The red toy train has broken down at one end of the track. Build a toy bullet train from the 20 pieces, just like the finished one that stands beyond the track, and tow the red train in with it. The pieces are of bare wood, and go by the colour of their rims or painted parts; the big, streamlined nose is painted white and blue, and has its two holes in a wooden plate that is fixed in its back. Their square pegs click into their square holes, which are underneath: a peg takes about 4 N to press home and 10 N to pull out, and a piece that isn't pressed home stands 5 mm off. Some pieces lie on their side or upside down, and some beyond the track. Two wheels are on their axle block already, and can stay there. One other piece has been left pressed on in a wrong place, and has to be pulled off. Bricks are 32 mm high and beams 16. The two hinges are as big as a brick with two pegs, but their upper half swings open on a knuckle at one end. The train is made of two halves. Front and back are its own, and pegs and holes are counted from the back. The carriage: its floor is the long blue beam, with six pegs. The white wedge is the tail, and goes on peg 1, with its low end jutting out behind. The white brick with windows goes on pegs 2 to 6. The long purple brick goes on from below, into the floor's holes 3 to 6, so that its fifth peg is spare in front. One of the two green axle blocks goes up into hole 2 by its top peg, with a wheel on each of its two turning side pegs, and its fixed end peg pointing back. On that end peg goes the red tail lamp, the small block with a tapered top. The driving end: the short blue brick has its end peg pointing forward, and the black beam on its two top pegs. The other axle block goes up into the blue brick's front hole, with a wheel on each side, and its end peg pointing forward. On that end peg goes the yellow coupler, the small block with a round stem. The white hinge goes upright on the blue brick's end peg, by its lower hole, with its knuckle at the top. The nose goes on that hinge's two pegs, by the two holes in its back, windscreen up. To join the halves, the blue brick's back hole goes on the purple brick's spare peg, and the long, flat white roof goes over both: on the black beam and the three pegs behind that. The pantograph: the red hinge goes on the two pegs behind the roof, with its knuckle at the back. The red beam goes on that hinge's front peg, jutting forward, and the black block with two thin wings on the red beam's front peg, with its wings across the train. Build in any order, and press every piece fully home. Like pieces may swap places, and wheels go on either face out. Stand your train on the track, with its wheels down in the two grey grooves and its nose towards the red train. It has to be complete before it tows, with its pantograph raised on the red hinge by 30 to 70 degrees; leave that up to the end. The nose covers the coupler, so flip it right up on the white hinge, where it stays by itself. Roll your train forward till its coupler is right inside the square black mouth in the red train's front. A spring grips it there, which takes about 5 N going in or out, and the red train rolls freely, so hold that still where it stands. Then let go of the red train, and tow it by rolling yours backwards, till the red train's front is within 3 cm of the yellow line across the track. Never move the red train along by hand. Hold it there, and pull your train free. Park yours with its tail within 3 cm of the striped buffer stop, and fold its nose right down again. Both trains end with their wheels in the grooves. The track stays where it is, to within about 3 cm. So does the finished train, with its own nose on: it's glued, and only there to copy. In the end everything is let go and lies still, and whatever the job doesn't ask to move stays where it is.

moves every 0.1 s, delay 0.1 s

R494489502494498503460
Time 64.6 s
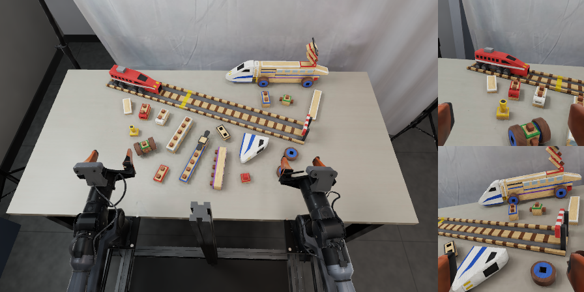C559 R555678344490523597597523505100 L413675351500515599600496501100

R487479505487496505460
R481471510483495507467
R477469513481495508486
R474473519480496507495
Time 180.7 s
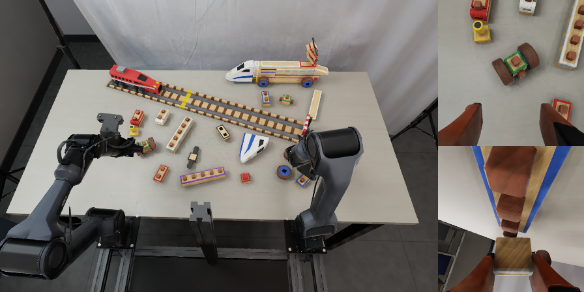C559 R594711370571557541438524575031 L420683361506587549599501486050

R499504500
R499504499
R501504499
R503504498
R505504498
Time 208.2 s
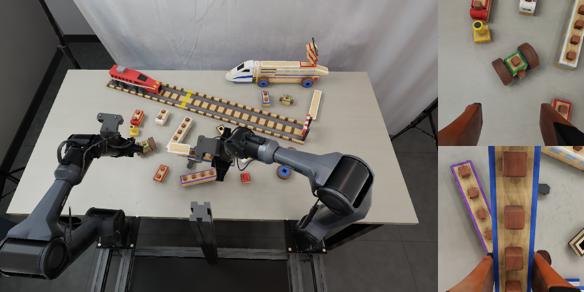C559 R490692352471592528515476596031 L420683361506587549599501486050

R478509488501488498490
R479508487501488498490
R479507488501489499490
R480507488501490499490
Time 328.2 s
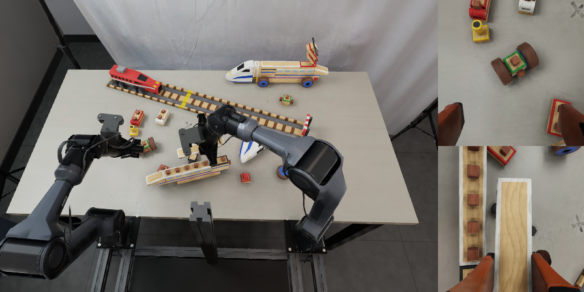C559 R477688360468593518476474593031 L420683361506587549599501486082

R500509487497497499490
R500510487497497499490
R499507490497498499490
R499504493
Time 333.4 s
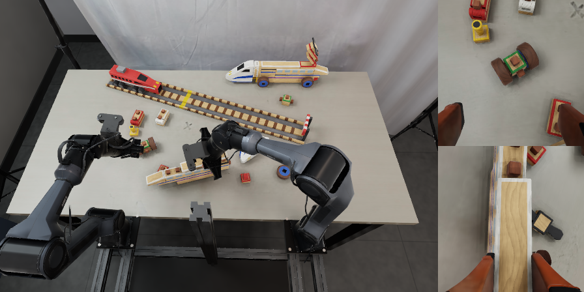C559 R480694352468593516473475593031 L420683361506587549599501486082

R502503503
R501503503
R501503502
R501503502
R501503502
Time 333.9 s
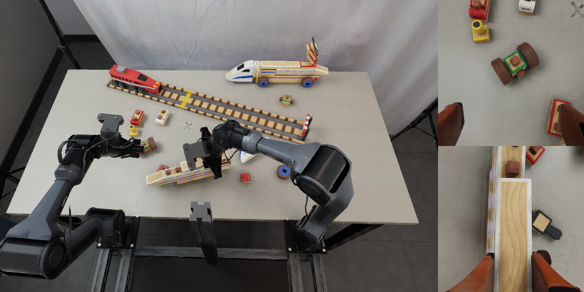C559 R480694352467593516473475593031 L420683361506587549599501486082

R501503502
R501503501
R501503501
R501502500
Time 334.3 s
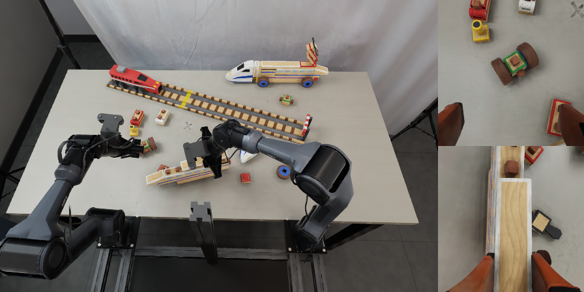C559 R480694352467593515474475593031 L420683361506587549599501486082

R501502500
R501503499
R501502499
R501502499
R501502499
R501502499
R501502500
R501502500
hold
R500503500498501500490
R500505500496502500490
R501507501494501503490
R503509501492501507490
R503510500491500508490
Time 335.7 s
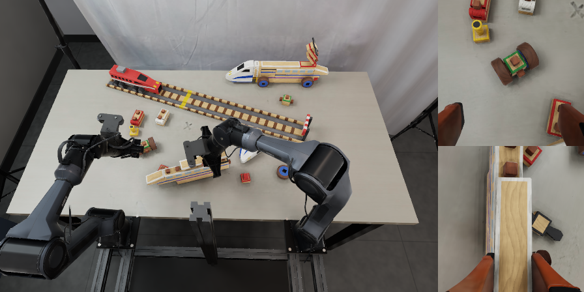C559 R480695353464593513476478595031 L420683361506587549599501486082

R503510499490499509490
R502509499491498507490
R502509499491497506490
R502508498491497504490
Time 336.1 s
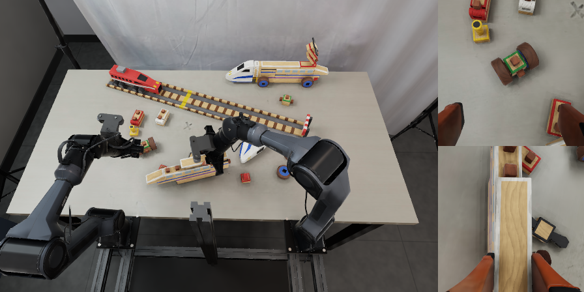C559 R480697355455589504478484596031 L420683361506587549599501486082

R502507496490496502490
R502506495489497499490
R501505495489498498490
R503510492492499498490
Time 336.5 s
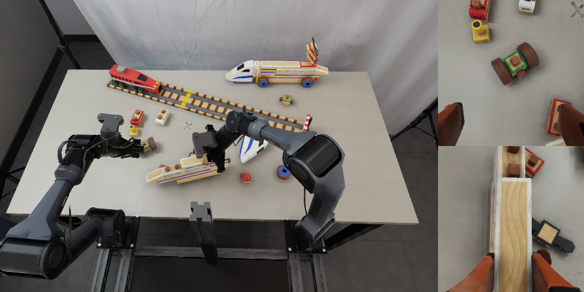C559 R480698355452587496476492597031 L420683361506587549599501486082

R505517488495499497490
R506520487497499498490
R507522486497500499490
R507520484493500499490
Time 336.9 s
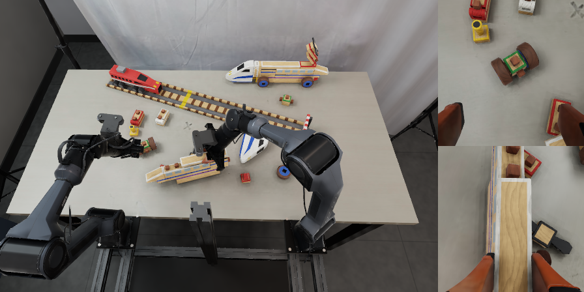C559 R479698357450587496476490597031 L420683361506587549599501486082

R508519482488499498490
R513533475483499492490
R517546469481499486490
R517544469482499485490
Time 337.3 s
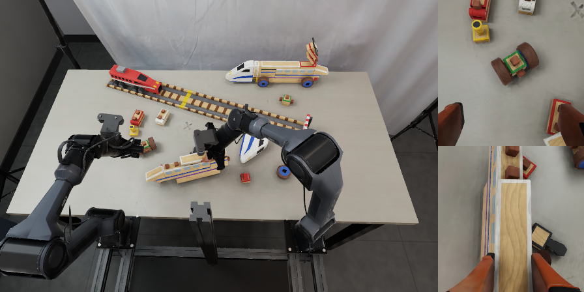C559 R479698358447585497476489597031 L420683361506587549599501486082

R517540469486500485490
R500500500500500500490
R500500500500500500490
R505506498
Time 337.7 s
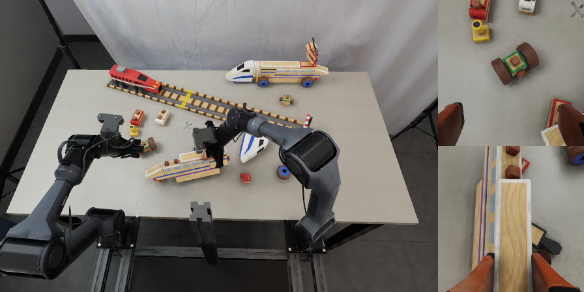C559 R478699360448585498479489597031 L420683361506587549599501486082

R505507496498498498490
R505506495498498498490
R505506495498498498490
R503505496
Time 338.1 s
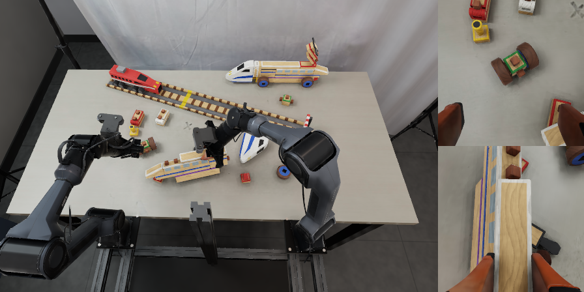C559 R478699361448585498478489597031 L420683361506587549599501486082

R501502498499500499490
R500500499500500500490
R501500498
R501501498
R501501498
R501501498
R501501498
R501501498
R501501498
R501500498
R501500498
R501500498
R501500498
R501501498
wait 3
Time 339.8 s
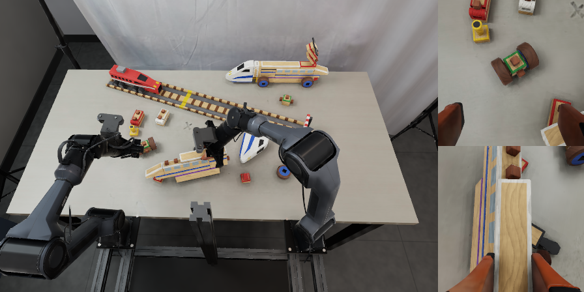C559 R478699361448585498478489597031 L420683361506587549599501486082

hold
R500497499
R499494499498500501490
R499490499
R499485499
R499484499
R499484500
R500483499496500504490
R501482497493500506490
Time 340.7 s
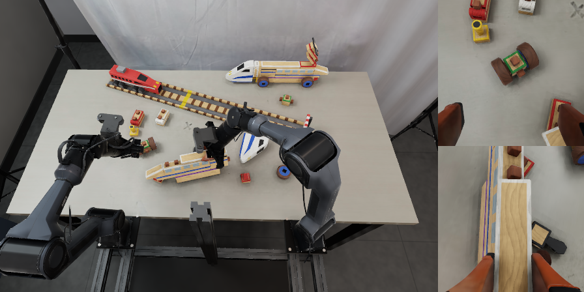C559 R479699359449586495478493597031 L420683361506587549599501486082

R502481495490500508490
R500480493488500510490
R499480493488500510490
R499481494490500509490
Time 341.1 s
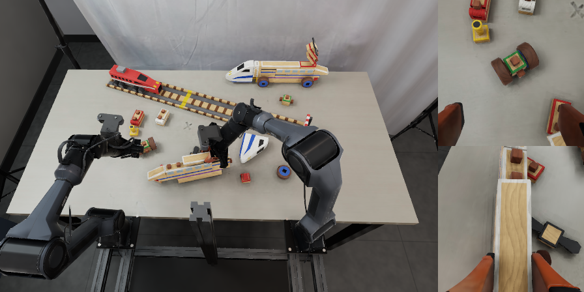C559 R482697356444582484478504598031 L420683361506587549599501486082

R498483496492500508490
R496482497493500508490
R495481497492500509490
R495481497492500509490
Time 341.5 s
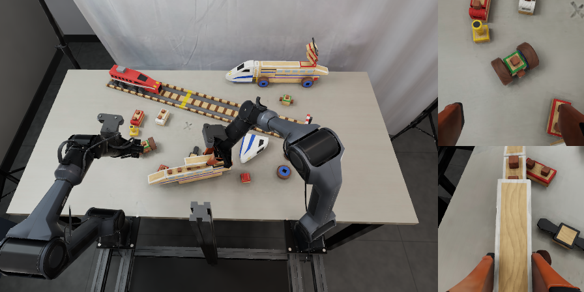C559 R483695353441577475478514597031 L420683361506587549599501486082

R494482499495501508490
R494484501498501506490
R493486502500500505490
R493486503501500504490
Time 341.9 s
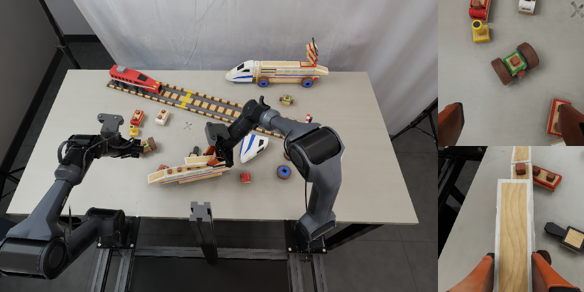C559 R484694352438573471478519596031 L420683361506587549599501486082

R493486503501500504490
R493486503501500504490
R493487504501500504490
R494489504502501503490
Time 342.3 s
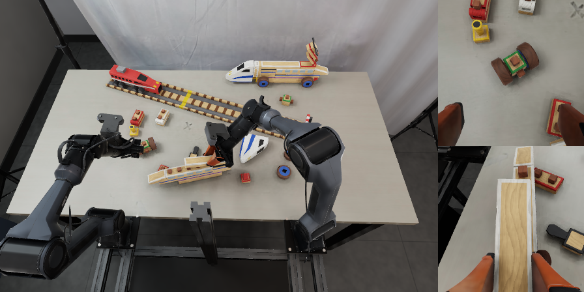C559 R483693351437572470477520595031 L420683361506587549599501486082

R496493503
R498496502
R499497502
R499498502
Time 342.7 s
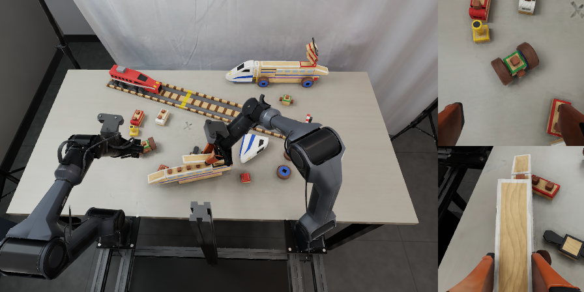C559 R482691352435571471477518596031 L420683361506587549599501486082

hold
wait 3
R501503503499500500490
R502504505
R503506506498500501490
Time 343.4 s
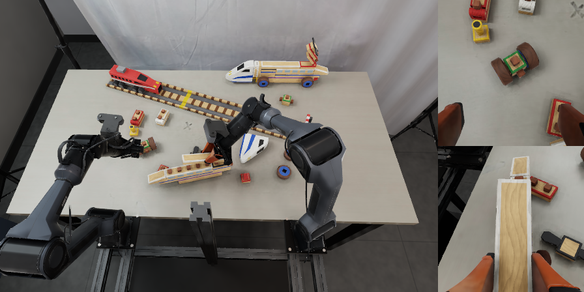C559 R482691353435571472477517596031 L420683361506587549599501486082

R505508506
R505509506
R504507503
R502506500
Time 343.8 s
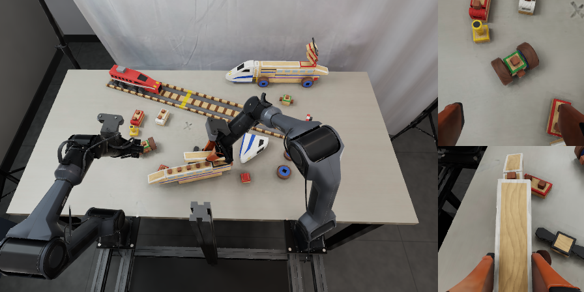C559 R483692355434570472478518596031 L420683361506587549599501486082

R501504498
R501503498
R502503498
R502503498
R501503498
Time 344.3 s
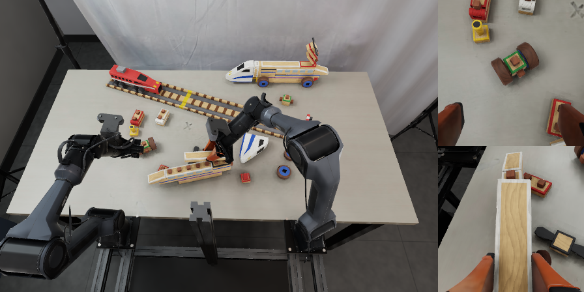C559 R483693355434570472478518596031 L420683361506587549599501486082

R501502499
hold
hold
hold
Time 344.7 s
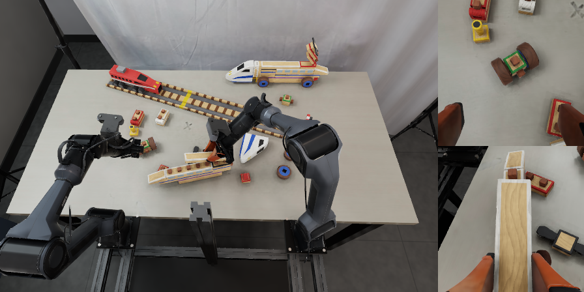C559 R483694355434570471477519595031 L420683361506587549599501486082

hold
R500501499499500500490
R500503499498500500490
R500503499
hold
R499500499
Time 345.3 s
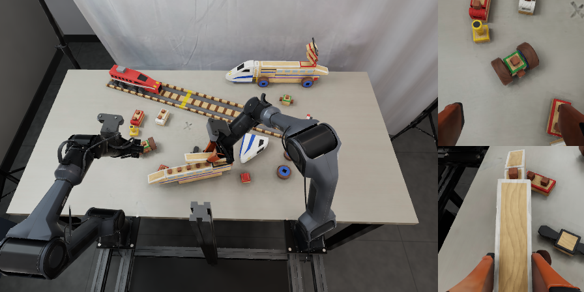C559 R483694355434569469477521595031 L420683361506587549599501486082

R499500498
R498500497
R497500495
R496501493
R496501491
R497501493
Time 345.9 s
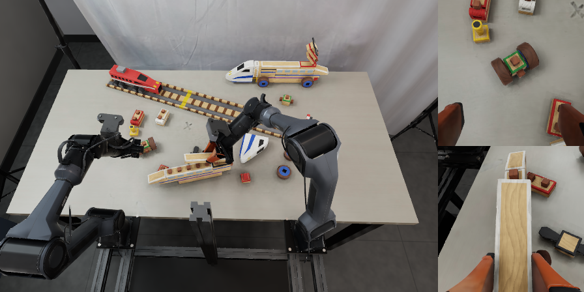C559 R483694354434568469477521595031 L420683361506587549599501486082

R497502495
R498502496
R498502497
R498502498
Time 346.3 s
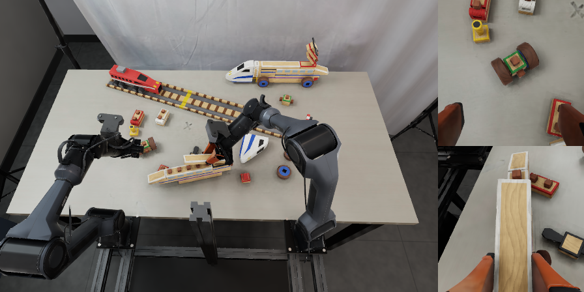C559 R483694353434568469477522595031 L420683361506587549599501486082

R498501498
R499501498
R499501498
R499501498
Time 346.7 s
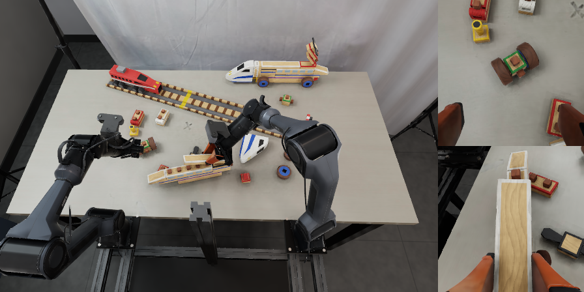C559 R483694353434569470478521595031 L420683361506587549599501486082

hold
hold
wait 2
R500502500501501499490
R499504500502502497490
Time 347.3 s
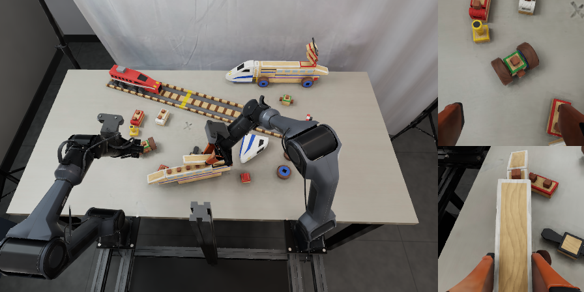C559 R482695353434569470478520595031 L420683361506587549599501486082

R498507500504502494490
R498509500507502491490
R499510500508501489490
R500510500509500489490
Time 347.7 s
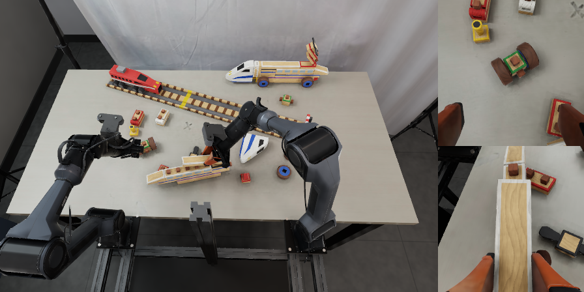C559 R481696353438574475480516597031 L420683361506587549599501486082

R501509500509500490490
R502508501508499491490
R502506501509499494490
R502505501509498496490
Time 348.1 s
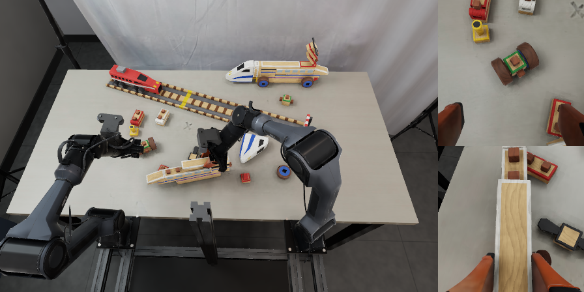C559 R481698352446582481480509598031 L420683361506587549599501486082

R503504502510499498490
R503502503511500500490
R505509503509500500490
R506515504507500499490
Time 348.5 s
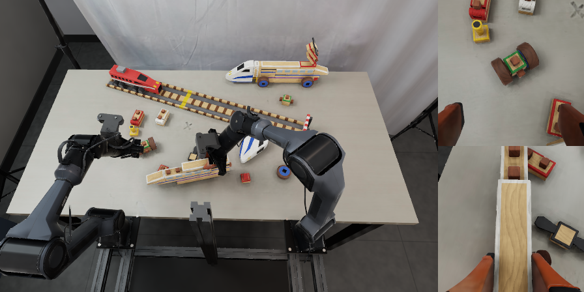C559 R481699351448584489480500598031 L420683361506587549599501486082

R507518503505500499490
R508521502504500499490
R508520502500500499490
R508519502496499499490
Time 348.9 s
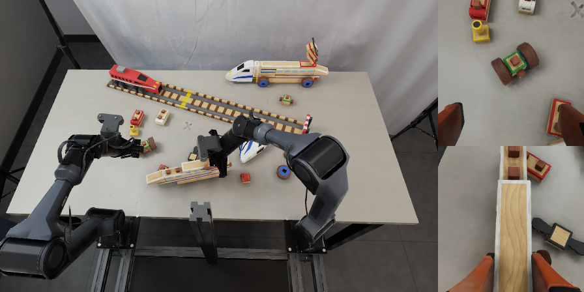C559 R481700351445583494480494598031 L420683361506587549599501486082

R511532501493499492490
R513545499492499486490
R512543499496500485490
R512538499502500485490
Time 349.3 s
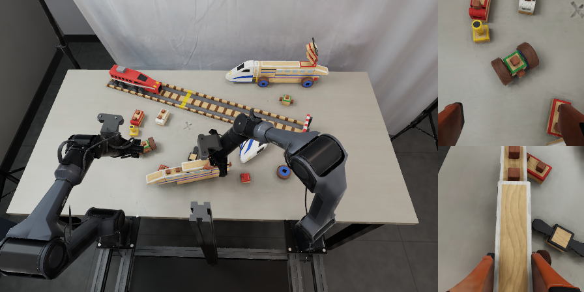C559 R481700352444583491480497598031 L420683361506587549599501486082

R509522500503500490490
R505504502504500496490
R506507502503500498490
R507511502503499500490
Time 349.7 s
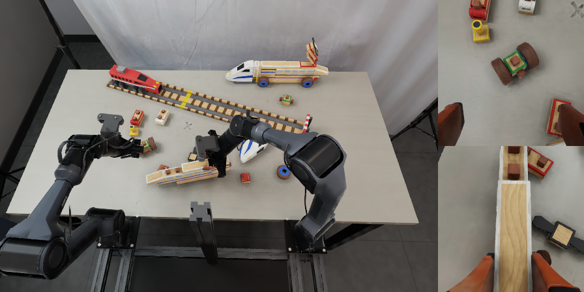C559 R480700351448585493480496598031 L420683361506587549599501486082

R511527502499499498490
R514541501496499496490
R513542500495499495490
R513538501496499492490
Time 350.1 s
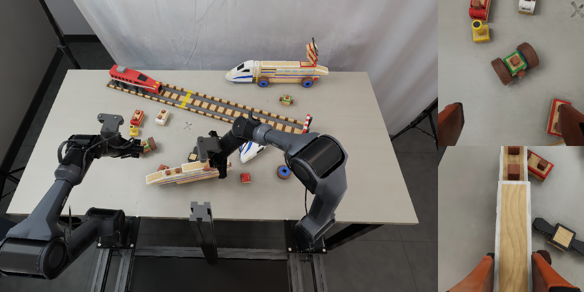C559 R480701351444583493480495598031 L420683361506587549599501486082

R513534502496500489490
R508516503498500492490
R505498503500500495490
R505495502501500496490
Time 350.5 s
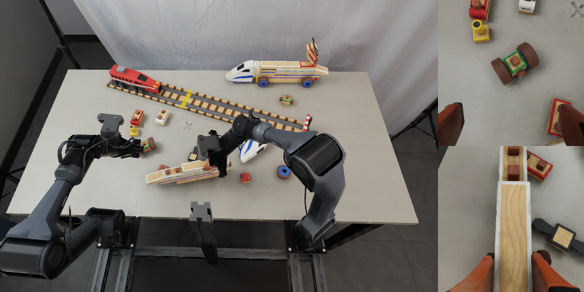C559 R480701352445583491480497598031 L420683361506587549599501486082

R504492503501500497490
R504493504
R503494503
R503497503
